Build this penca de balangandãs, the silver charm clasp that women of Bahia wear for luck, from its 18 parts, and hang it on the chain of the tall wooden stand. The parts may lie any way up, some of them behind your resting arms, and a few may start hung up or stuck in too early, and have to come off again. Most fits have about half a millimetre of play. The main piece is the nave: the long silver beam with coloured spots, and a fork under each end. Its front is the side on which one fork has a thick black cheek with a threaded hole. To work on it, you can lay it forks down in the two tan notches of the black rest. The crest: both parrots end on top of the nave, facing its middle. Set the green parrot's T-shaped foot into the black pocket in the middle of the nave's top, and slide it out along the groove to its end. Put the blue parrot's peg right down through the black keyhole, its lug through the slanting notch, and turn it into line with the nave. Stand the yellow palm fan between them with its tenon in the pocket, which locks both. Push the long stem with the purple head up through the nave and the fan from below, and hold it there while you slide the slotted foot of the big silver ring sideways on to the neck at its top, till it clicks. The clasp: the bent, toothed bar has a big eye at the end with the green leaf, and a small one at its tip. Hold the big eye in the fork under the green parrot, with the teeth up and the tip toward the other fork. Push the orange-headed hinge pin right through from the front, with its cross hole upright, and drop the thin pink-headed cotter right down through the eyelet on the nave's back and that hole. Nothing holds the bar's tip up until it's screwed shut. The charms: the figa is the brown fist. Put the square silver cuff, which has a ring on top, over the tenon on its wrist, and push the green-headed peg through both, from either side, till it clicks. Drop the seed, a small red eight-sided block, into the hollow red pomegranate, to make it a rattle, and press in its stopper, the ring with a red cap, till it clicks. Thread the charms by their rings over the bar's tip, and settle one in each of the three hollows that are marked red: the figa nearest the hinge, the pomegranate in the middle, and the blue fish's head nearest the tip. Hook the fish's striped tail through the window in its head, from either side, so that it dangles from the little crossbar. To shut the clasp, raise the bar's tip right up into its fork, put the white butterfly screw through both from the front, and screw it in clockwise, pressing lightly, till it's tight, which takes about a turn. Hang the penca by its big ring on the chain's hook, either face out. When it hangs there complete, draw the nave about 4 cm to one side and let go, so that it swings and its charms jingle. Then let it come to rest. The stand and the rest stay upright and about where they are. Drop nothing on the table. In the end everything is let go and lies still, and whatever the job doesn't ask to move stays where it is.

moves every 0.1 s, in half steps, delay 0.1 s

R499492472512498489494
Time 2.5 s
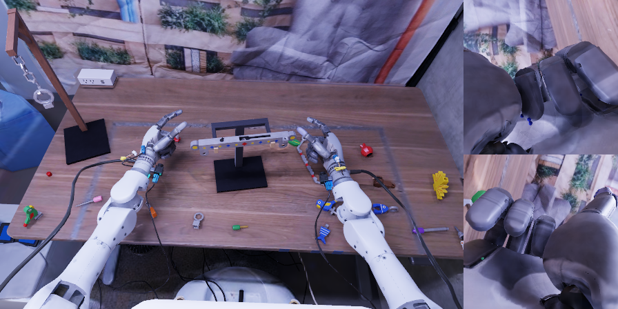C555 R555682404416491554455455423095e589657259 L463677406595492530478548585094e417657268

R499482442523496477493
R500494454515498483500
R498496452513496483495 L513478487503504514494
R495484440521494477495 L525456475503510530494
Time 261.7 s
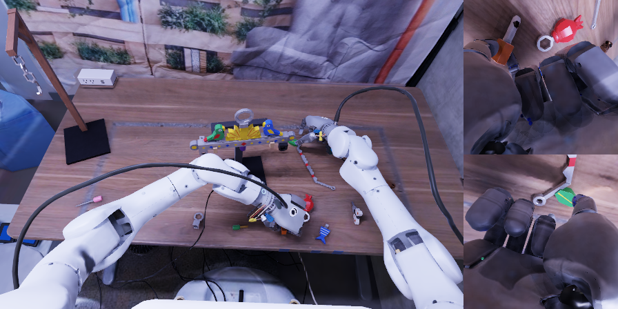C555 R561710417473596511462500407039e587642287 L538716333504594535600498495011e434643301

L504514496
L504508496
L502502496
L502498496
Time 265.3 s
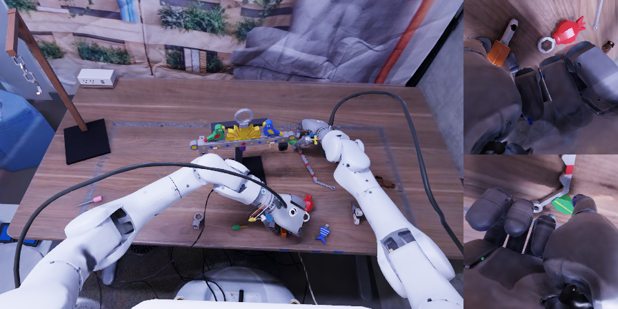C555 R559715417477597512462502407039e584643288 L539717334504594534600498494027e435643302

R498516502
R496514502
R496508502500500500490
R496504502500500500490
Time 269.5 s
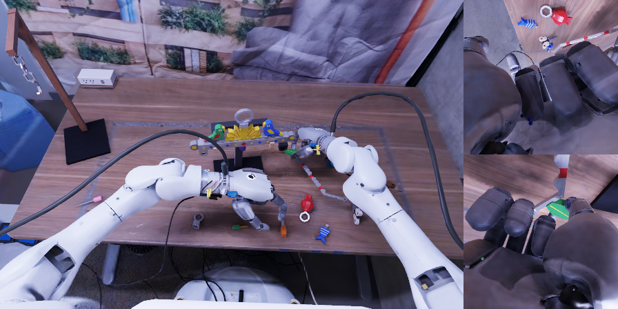C555 R550700392474596503475496403021e598646270 L526682326537590476582481553031e409646282

R480494451500490502490 L478498505488490495500
R478496451502486502490 L476498509488488495500
R471494439502480502490 L470492511484486493500
R469496429502478502490 L463492516482484491500
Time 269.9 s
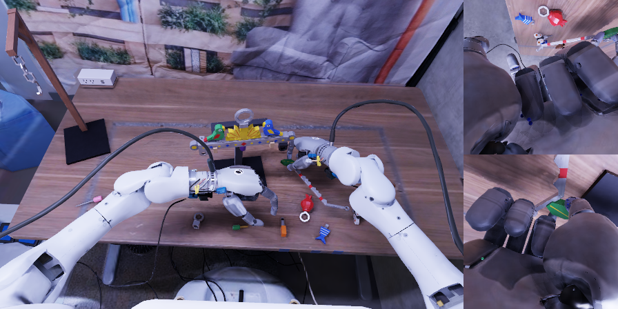C555 R545699381472596500484495401021e603646263 L521679328544585470576482562031e405645278

R478498453500486500490 L474498509490488494500
R478500453502484500490 L468502511488488495505
R467496443504478502490 L463494514484486491505
R463500432502474502490 L455496520484482491500
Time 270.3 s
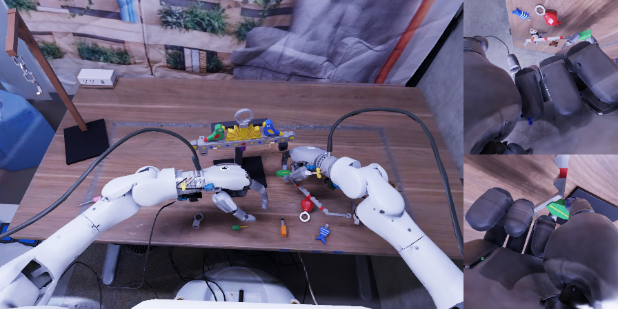C555 R541699371472596498497497400021e607644257 L516677331552578467569484570034e402644274

R461504434504472500490 L447498522481480489500
R459504436506470500490 L441498525479480487500
R464504446504474500490 L447502520484484491500
R462506450502474500490 L443502521484482491500
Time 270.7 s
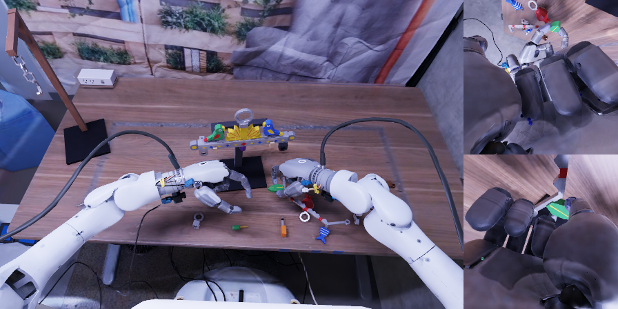C555 R534699358473596495516499401021e610642252 L506674336564569465558487580035e398643269

R454508450504470502490 L435498525483480487500
R456508456504474502490e496504500 L439506521486482491500
R459510468504476500490 L439508519486482491500
R451510470504474500490 L435502521483482489500
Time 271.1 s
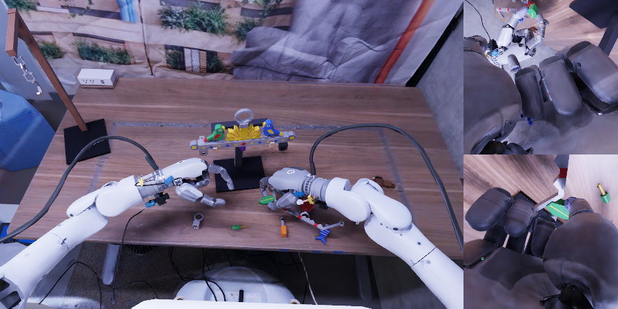C555 R526701350474596493534502406021e611641252 L495673341574559467547491588035e394641265

R447508472504474500490 L429506523483482489500
R443508483504474500490 L429508521487482489500
R440508491502474500490 L429510521488482491500
R436510493502474500490 L427510521486482491500
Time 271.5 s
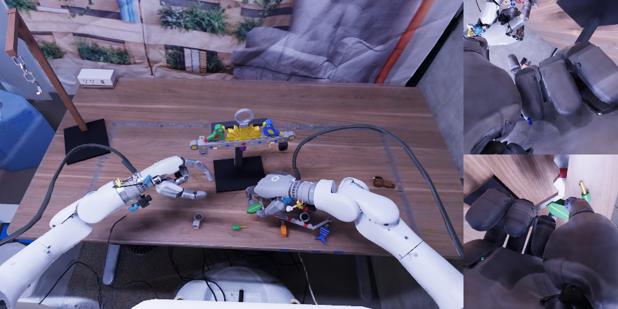C555 R516703345476596490550504414021e608643257 L482672346583549472535496594035e392639262

R456504498504484500490 L451510512492488494500
R452506504502484500490 L450512510492488494500
R438510509502480498490 L439506515492486490500
R424510511502476500490 L427510517490482490500
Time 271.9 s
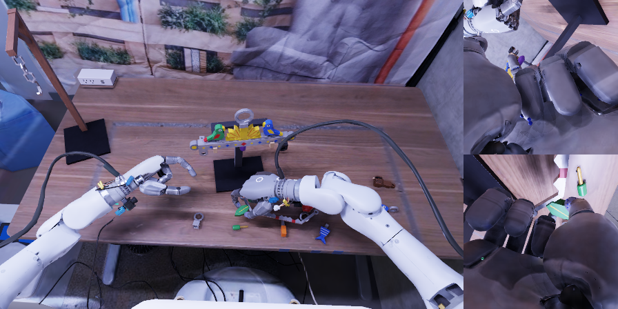C555 R507705345478597488561504421021e602646265 L470672350588541477525500597035e391638259

R446504508502482500490 L450512510492488494500
R454510512502486500490 L450512508494490494500
R451516512502484498490 L438508511494486490500
R440518511500482500490 L427512515491484488500
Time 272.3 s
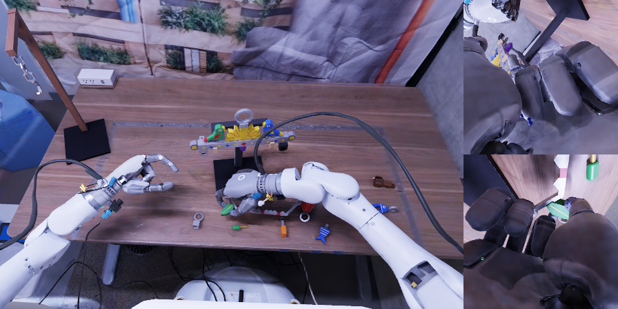C555 R496708347480597486570505429021e594647275 L459672354593534484516503599035e390638258

R456510510500488500490 L452514506492490494500
R480516507 L452514506494490494500
R492526502 L438508507494486492500
R494532496 L430514509494484490500
